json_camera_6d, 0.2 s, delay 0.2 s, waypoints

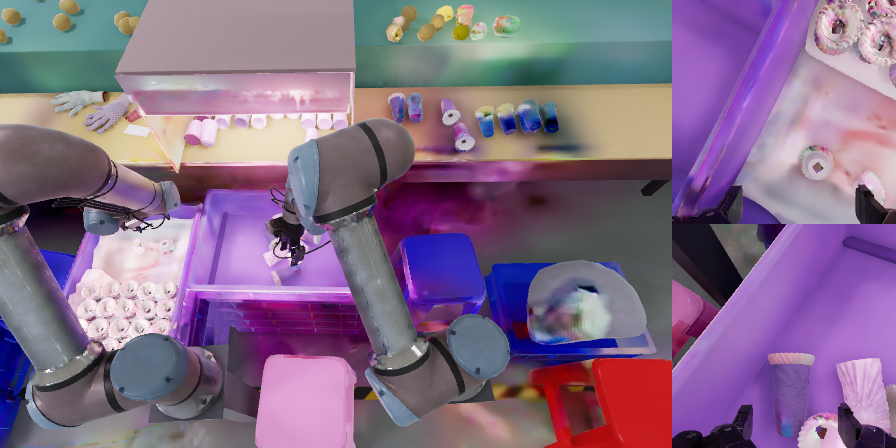R -158 108 1248, -18 75 64, -52 -62 59, 71. L -586 -1 1208, 7 44 90, -89 43 -14, 88. Camera 937, -2 -51 -86
{"right": {"position": [-0.158, 0.108, 1.248], "rotation": [-0.837, 0.220, -0.502, -0.516, -0.624, 0.587], "gripper": 0.071}, "left": {"position": [-0.586, -0.001, 1.208], "rotation": [0.451, 0.788, -0.419, -0.890, 0.434, -0.143], "gripper": 0.088}}

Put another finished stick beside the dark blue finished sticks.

{"right": {"position": [-0.170, 0.153, 1.286], "rotation": [-0.834, 0.221, -0.506, -0.521, -0.619, 0.588], "gripper": 0.071}, "left": {"position": [-0.502, -0.025, 1.133], "rotation": [0.113, 0.866, -0.488, -0.827, 0.354, 0.436], "gripper": 0.088}}
